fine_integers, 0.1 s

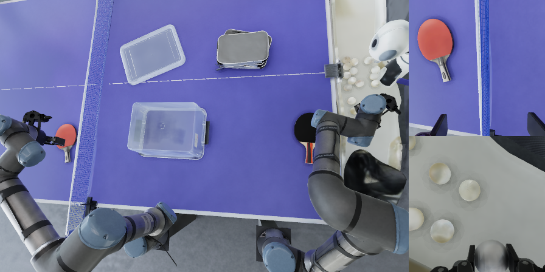R 610 -739 764, 5 -33 -94, -86 -49 13, 39. L 429 679 1097, -5 26 -97, 0 -97 -26, 87. Camera 306 -200 1943, 18 21 -96, 4 -98 -20
60950,-73881,76436,24843,-14152,3005,3877,42885,67917,109734,-28823,-38,756,8749

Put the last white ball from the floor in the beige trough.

60604,-74937,75826,24687,-14305,3034,3813,42887,67915,109753,-28814,-36,742,8760
